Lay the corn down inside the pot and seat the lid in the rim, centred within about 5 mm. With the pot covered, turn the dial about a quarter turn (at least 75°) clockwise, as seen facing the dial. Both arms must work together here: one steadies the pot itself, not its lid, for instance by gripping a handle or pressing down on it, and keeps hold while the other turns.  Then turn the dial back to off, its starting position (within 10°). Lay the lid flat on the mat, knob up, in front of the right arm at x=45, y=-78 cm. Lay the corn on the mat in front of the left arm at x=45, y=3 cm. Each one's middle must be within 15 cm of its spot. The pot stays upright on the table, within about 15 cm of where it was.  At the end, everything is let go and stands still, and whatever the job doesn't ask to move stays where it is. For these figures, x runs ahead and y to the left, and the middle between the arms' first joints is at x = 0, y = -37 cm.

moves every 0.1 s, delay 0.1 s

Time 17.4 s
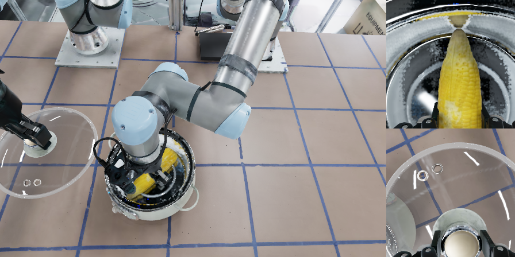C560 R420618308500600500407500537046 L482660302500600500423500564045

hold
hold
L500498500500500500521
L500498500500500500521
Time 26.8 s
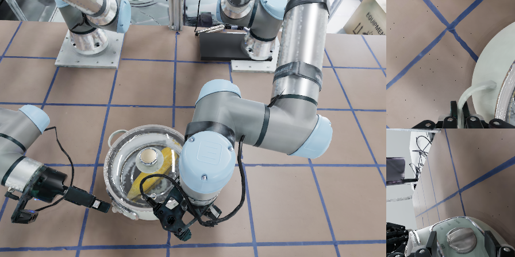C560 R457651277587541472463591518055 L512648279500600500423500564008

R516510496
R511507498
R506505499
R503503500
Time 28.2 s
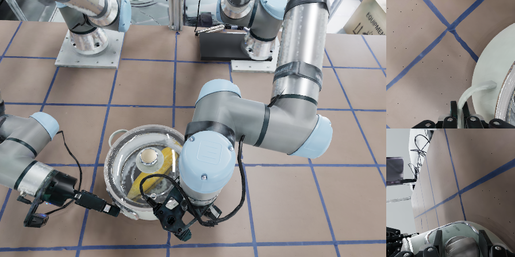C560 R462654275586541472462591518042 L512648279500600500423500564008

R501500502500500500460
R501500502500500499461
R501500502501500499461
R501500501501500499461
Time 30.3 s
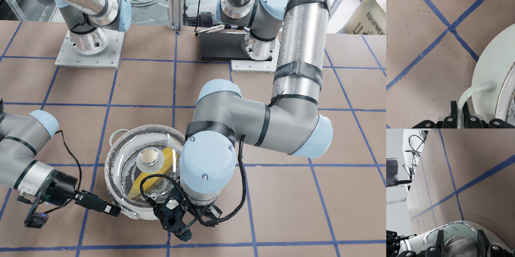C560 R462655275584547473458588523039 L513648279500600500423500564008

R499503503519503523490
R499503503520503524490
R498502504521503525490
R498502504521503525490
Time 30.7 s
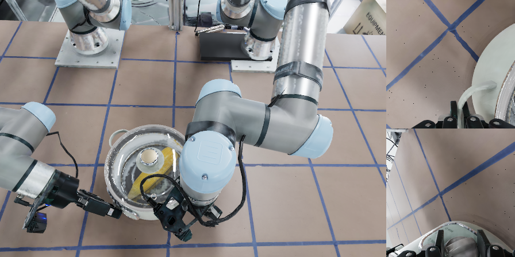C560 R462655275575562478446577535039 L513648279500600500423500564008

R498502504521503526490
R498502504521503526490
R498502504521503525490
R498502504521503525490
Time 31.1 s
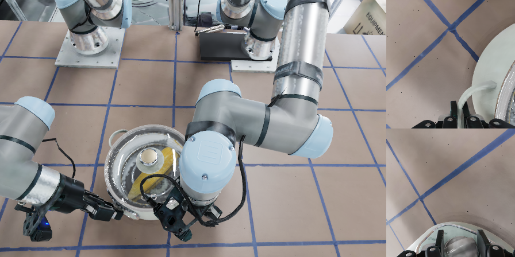C560 R462655276560579489433557548039 L513648279500600500423500564008

R498502504521503525490
R498502504521503525490
R498502504521503525490
R498502505521503525490
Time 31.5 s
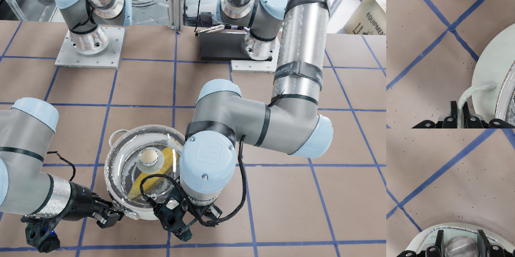C560 R461656276539592504425530559039 L513647279500600500423500564008

R498501505521503525490
R498501505521503525490
R498501505521503525490
R498501505522503525490
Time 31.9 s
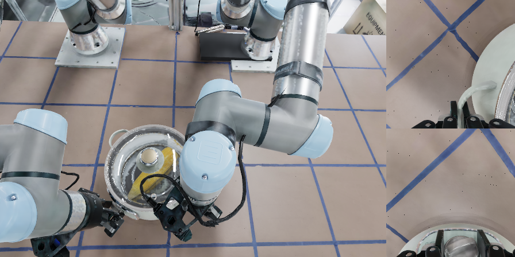C560 R460656277520596519423503564039 L513647279500600500423500564008

R498501505522503525490
R498501504519503522490
R498501504516502519490
R499501504511502514490
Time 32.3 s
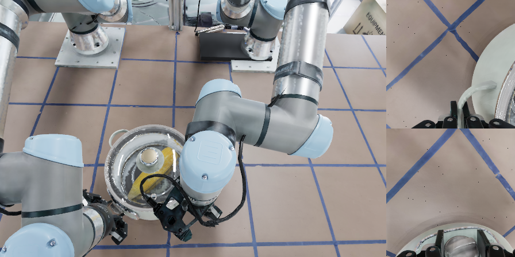C560 R460656277501593536427477564039 L513647279500600500423500564008

R499501503507501509490
R499502503505500505490
R500502503503500502490
R500502503
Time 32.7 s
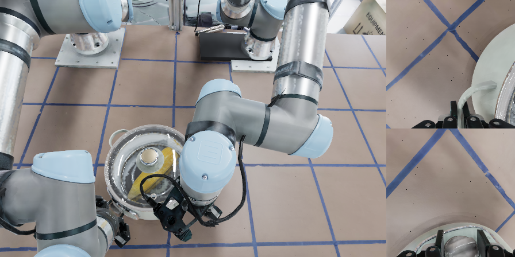C560 R460655277493591542430466563039 L512647279500600500423500564008

R500502502
R500502502
R500502502
R501502502498499497490
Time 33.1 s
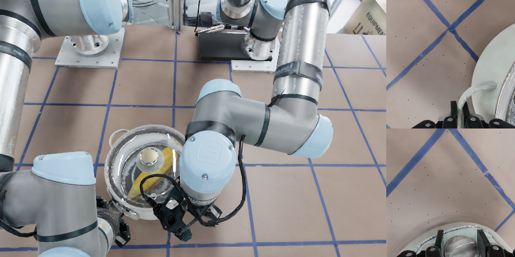C560 R460655277493590542430465563039 L512647279500600500423500564008

R501502502495499493490
R502502501490498487490
R502502501486498482490
R503502501483497478490
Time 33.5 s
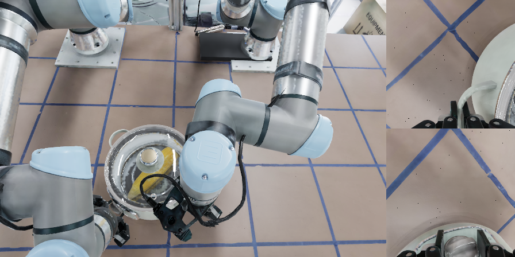C560 R460656277495592540429469563039 L512647279500600500423500564008

R503502500481497476490
R503501500480497475490
R503501500480496475490
R503501500480496475490
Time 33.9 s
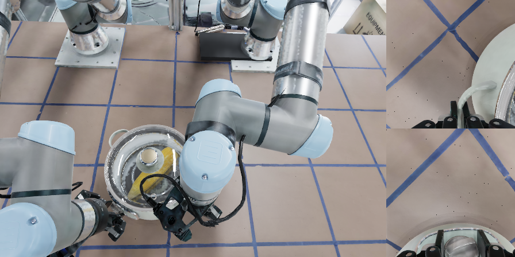C560 R460656277514596524423495564039 L512647279500600500423500564008

R503500500479496475490
R503500500479496474490
R503499501479496474490
R503499501479497474490
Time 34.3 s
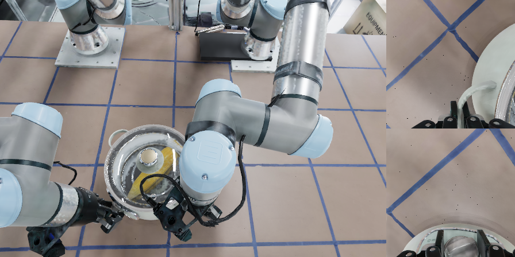C560 R461656276534594508423522560039 L512647279500600500423500564008

R503499501479497475490
R503498501480497475490
R503498501480496475490
R503498501480496475490
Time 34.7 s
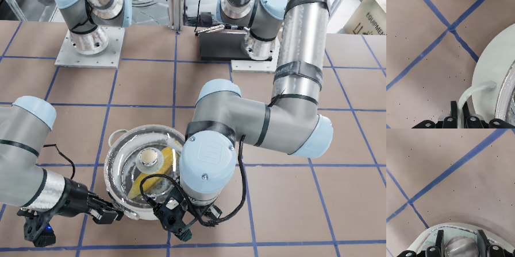C560 R461656276550586495428545554039 L512647279500600500423500564008

R503497501479496474490
R503497501479496474490
R503497501479496474490
R502497501479496474490
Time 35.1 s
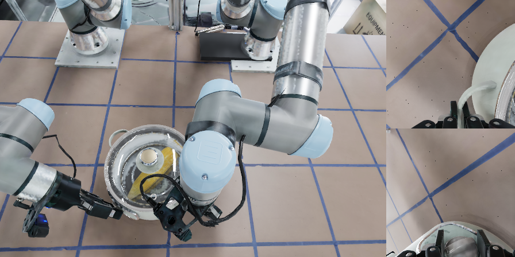C560 R462655275569570482440569540039 L513647279500600500423500564008

R502497502479496474490
R502497502482497478490
R502497502484497481490
R501498502489498486490
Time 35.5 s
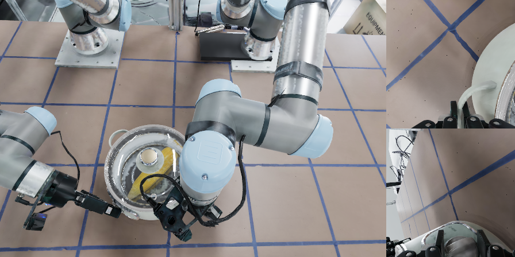C560 R462655275582551474455586525039 L513647279500600500423500564008

R501498502493499491490
R501499502496499495490
R501499502498500497490
hold
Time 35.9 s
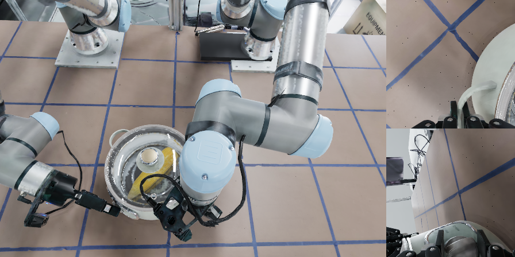C560 R462654275587541472463591518039 L513647279500600500423500564008

hold
hold
hold
hold
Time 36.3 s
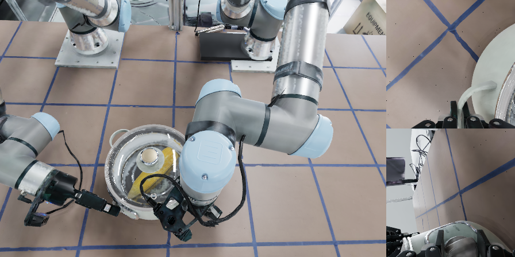C560 R462654276587540471463591518039 L513647279500600500423500564008

hold
R501499501500500499517 L499501501500500500514
R501499501500500499517 L499501501500500500511
R501499501500500499517 L499501501500500500511
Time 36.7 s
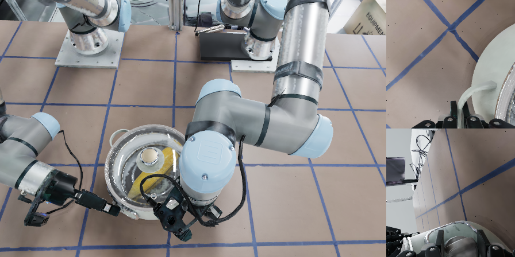C560 R462654276587540471463591518039 L513647279500600500423500564008

R500499500500499500517 L499501501500500500511
R491497500500500500513 L500490501
R482494500 L501480501
R472481499502500506500 L510464494501500500540
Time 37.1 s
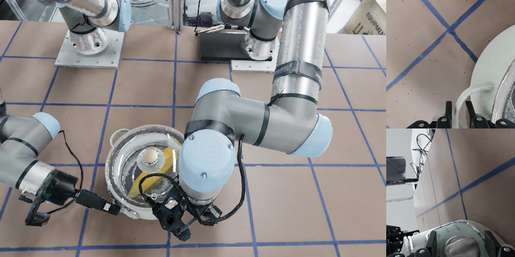C560 R463654276587540472464592518056 L512647279500600499423500564019

R466469498504500511500 L518451485500500500540
R470455497507500521500 L531446474500500500540
R475444496510500529500 L541444466500499500540
R485437499512500537500 L540453467500499500537
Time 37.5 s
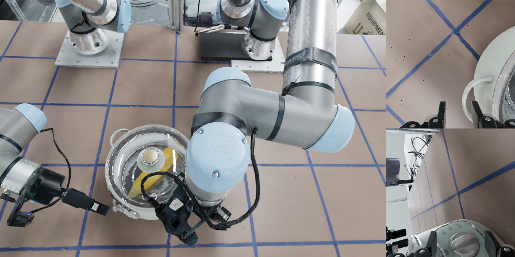C560 R456650275585545473459589520056 L514639277500600500423500564034

R493432502513500542500 L536464471500499500522
R506434512514500545510 L525478480501500500511
R516437520515500547510 L516488488501500500511
R532445533515500547510 L509495493
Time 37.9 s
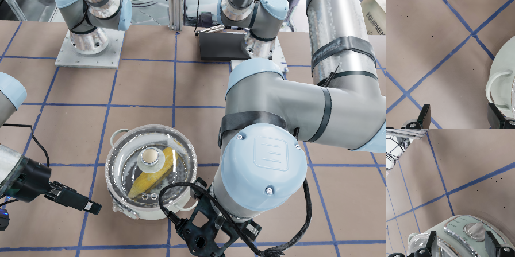C560 R454634275563575480431566529056 L524626269500600499423500564070

R544451543515500548509 L505499497
R555459553514500546500 L503501498
R563465560513500545500 L502502499
R562474561510500536500 L501502499
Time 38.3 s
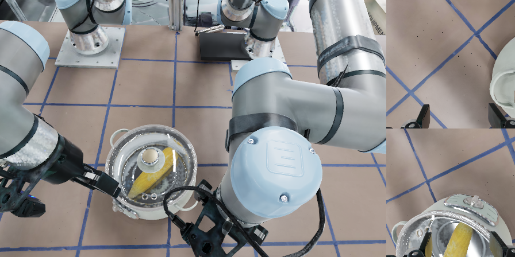C560 R464623285529595493412530536066 L525625268500600500423500564071

R558481559507500528500 L501502500
R546490549505500518500
R536496539503500511500
R523498526501500506500
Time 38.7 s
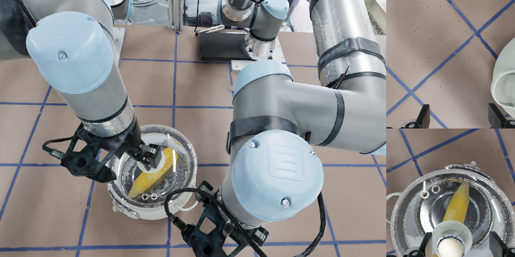C560 R478619298504600500407504537065 L526625268500600500423500564071

R513498516500500503500
R507498509
R503499505
R501499502
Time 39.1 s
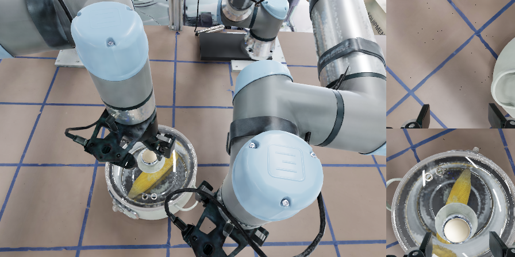C560 R482619303501600501407500537065 L526626268500600500423500564071

hold
hold
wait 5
R501510500500500500492
R502520500500500500492
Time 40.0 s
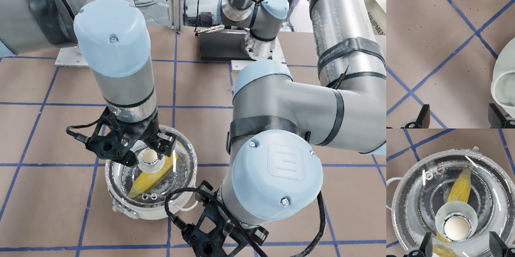C560 R483618304500600500407500537065 L526626268500600500423500564071

R502528500500500500492
R503533500
R502533500
R502531500
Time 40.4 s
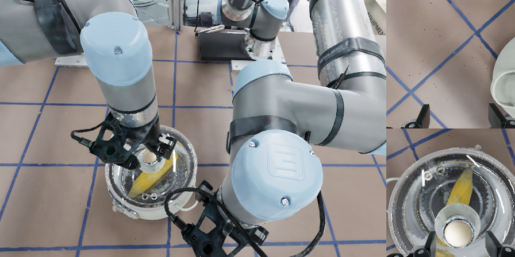C560 R483623304501600500407501537057 L526626268500600500423500564071

R501523500
R501516500
R501510501
R501507501
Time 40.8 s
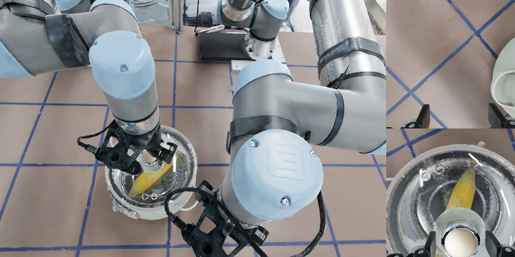C560 R483629303501600500407501537057 L526625268500600500423500564071

R501504501
R500502500
hold
hold
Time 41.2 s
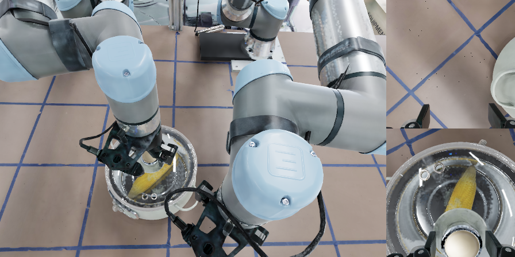C560 R483630304500600500407500537057 L526625268500600500423500564071

hold
R500498500500500500460
R500498500500500500460
R500498500500500500460
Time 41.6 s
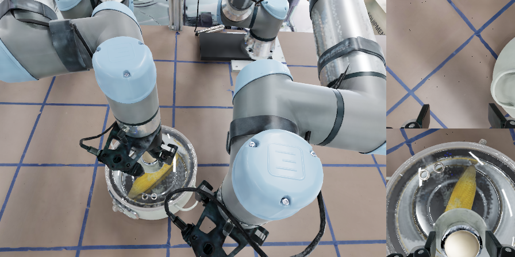C560 R483630304500600500407500537057 L526625268500600500423500564071

hold
R500499500500500500460
R500499499500500500460
R500499499500500500460
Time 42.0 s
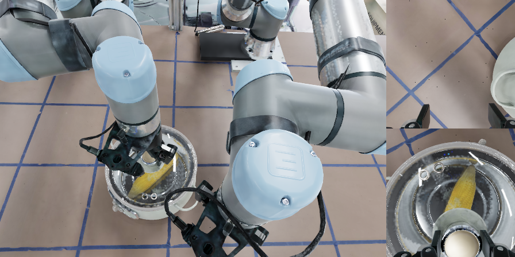C560 R483630304500600501407500537046 L526625268500600500423500564071

hold
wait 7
R500492501
R500483501
R493474503 L496501503
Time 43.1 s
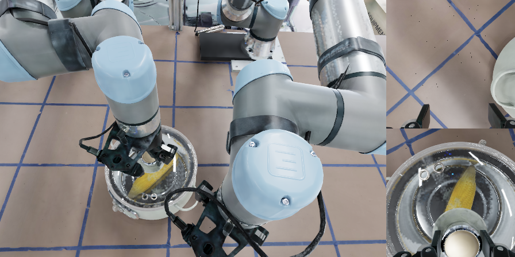C560 R483630304500600501407500537046 L526625268500600500423500564071

R486466506 L492501507
R469470512 L484502513
R454478519 L477501519
R435487527 L468500527
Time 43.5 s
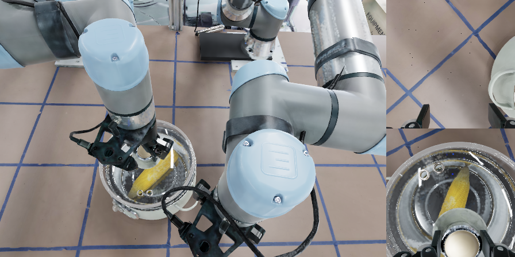C560 R480624305500600501407500537046 L524626269500600500423500564071

R420494533 L461501533
R410497537 L454502539499501500500
R403500540 L450502544
R400501542 L447502546
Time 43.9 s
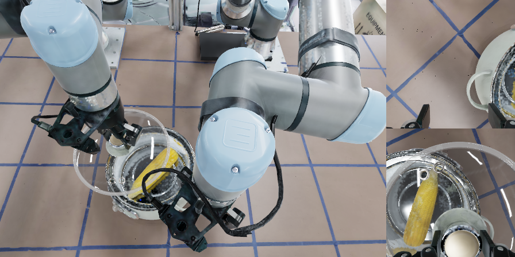C560 R462622312500600501407500537046 L515627276500600500423500564071

R399502543 L445502548
R398502544 L444503548
R398502544 L444503549
R398502544 L447503546500501500500
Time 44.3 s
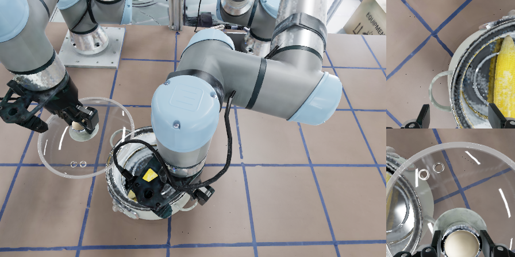C560 R441622320500600501407500537046 L504628286500600500423500564071

R398502543 L450502544
R403508541 L457502538
R407514539 L463501533
R423530533 L471500526
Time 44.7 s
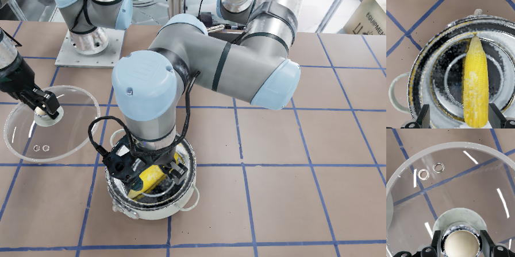C560 R413623331500600501407500537046 L490629298500600500424500565071

R437545528 L478500520
R457562520 L486499513
R473575513 L491499508
R485576508 L495498504
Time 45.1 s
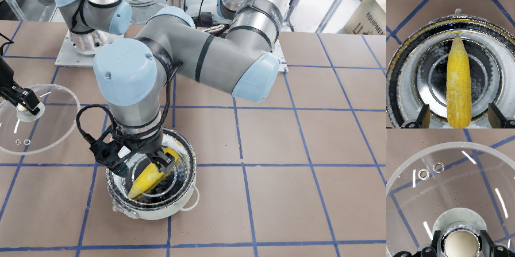C560 R398630338500600501407500537046 L485630302500600500424500565071

R493575505 L498498502
R497564503 L499498501
R499554502
R500544501
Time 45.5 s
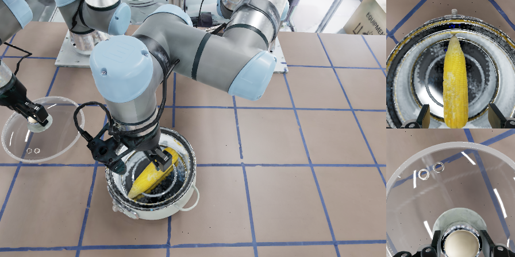C560 R394650339500600501407500537046 L483630304500600500424500565071

R500537501
R500529501
R500523501
R500515501
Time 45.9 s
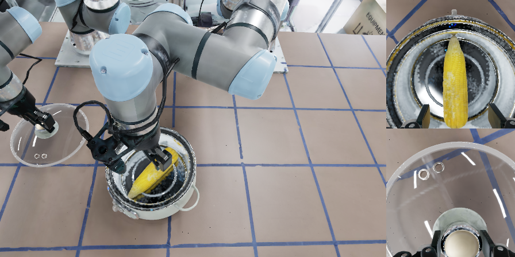C560 R394660340500600501407500537046 L483629304500600500424500565071

R500509501
R500505500
R501502500
hold
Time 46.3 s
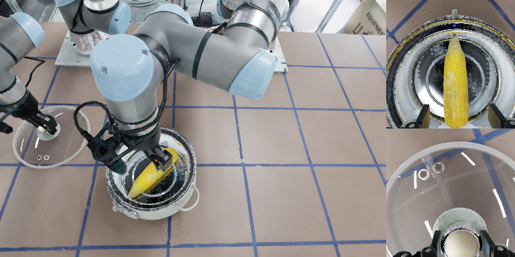C560 R394662340500600501407500537046 L483629303500600500424500565071

hold
hold
hold
R500499500500500500522 L499510499
R500499500500500500522 L498520498
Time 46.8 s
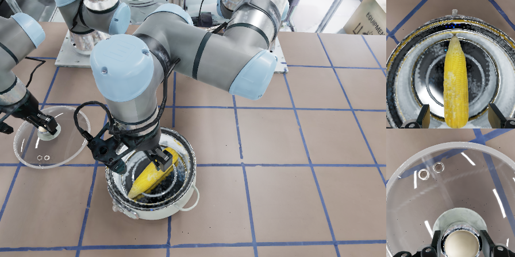C560 R394663340500600501407500537046 L483629303500600500424500565071

R500499500500500500522 L498540497
R500499500500500500522 L497559497
R500490500500500500516 L498567498
R500482500 L498571499
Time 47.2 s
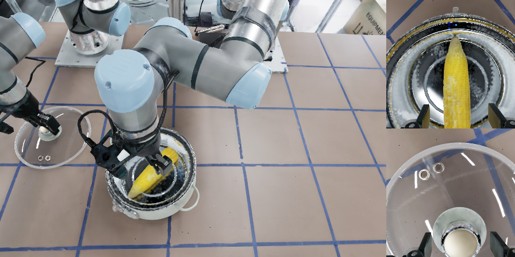C560 R394663340500600501407500537067 L483635303500600500424500565071

R500464500 L499563500
R499449500 L499555501
R499439500 L500544501
R499434500 L500537501
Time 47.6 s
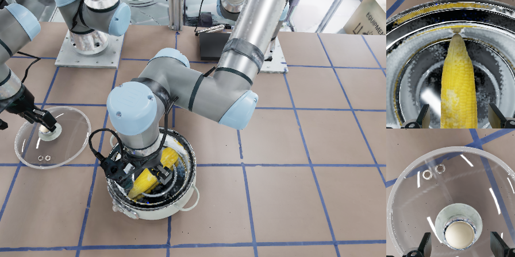C560 R394657340500600501407500537068 L483651302500600500424500565071

R499442500 L500526501
R500452500 L500517501
R500468500 L500510501
R500481500 L500506500
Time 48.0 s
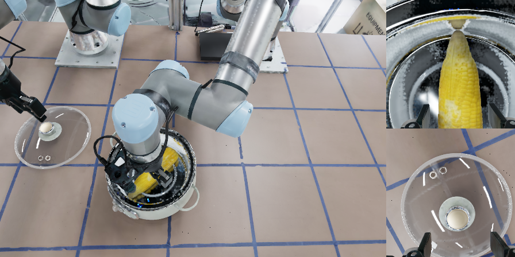C560 R394641340500600501407500537068 L483659302500600500424500565071

R499490500 L500503500500499500460
R499496500 L500501500500499500460
L500499500500499500460
hold
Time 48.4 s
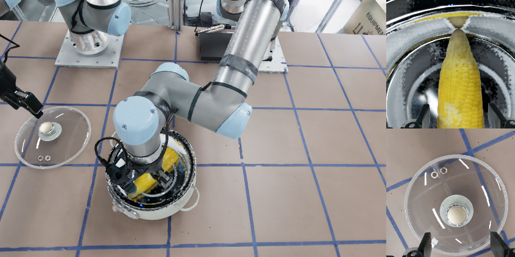C560 R394637340500600501407500537068 L483660303500600500424500565064

L500498500500500500460
L500498500500500500460
L500498500500500500460
L500498500500500500460
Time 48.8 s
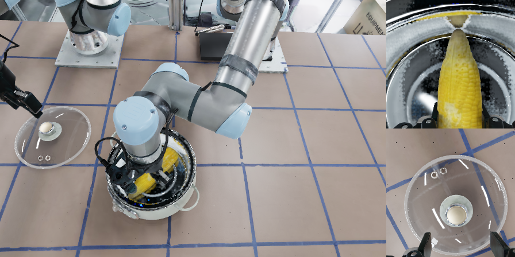C560 R394637340500600501407500537068 L483660303500600500423500564045

R501502501
L499498499
L499498499
hold
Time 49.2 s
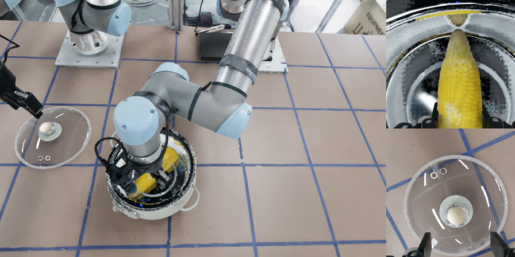C560 R394638340500600500407500537068 L483660303500600500423500564045

hold
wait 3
L500492500
L500482500
L500463500
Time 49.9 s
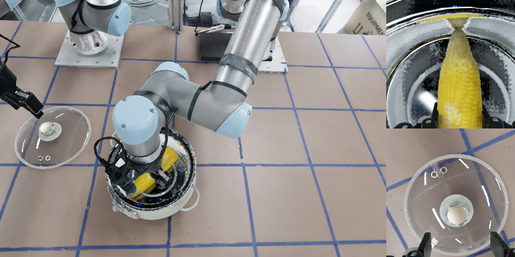C560 R394638340500600501407500537068 L483659303500600500423500564045

L500446500
L500428500
L501416501
L508419503
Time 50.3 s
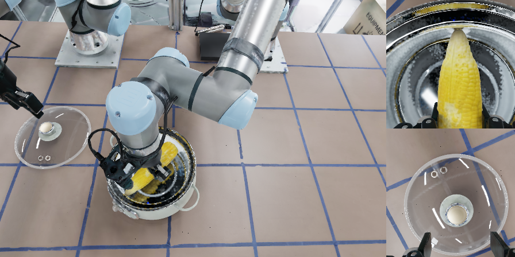C560 R394638340500600501407500537068 L483650302500600500423500564045

L515426506500498500490
L534447513500496500490
L551465519500494500490
L570482526500492500490
